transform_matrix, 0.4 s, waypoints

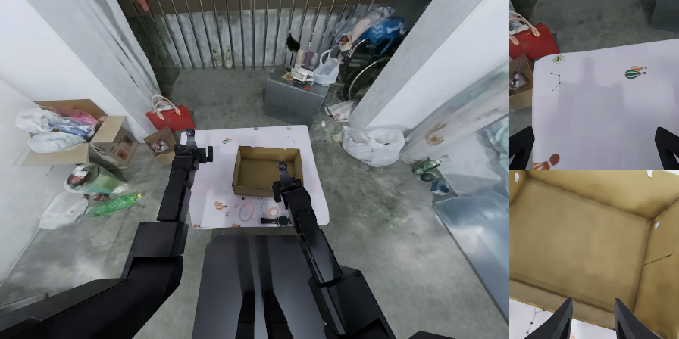R 456 -84 158, 65 5 -76, 22 -97 12, 34. L 616 279 183, 84 10 -53, 3 -99 -14, 99. Base. Camera 218 25 688, 50 0 -87, 1 -100 0
right matrix: 0.729 0.222 0.647 0.456 0.248 -0.967 0.052 -0.084 0.638 0.122 -0.760 0.158; gripper: 0.034
left matrix: 0.543 0.032 0.839 0.616 -0.101 -0.990 0.102 0.279 0.834 -0.140 -0.534 0.183; gripper: 0.099
base: 0.000 0.000 0.000

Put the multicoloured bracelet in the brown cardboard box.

right matrix: 0.820 0.316 0.477 0.365 0.289 -0.948 0.131 0.040 0.494 0.030 -0.869 0.120
left matrix: 0.545 0.032 0.838 0.616 -0.100 -0.990 0.103 0.279 0.833 -0.140 -0.536 0.183
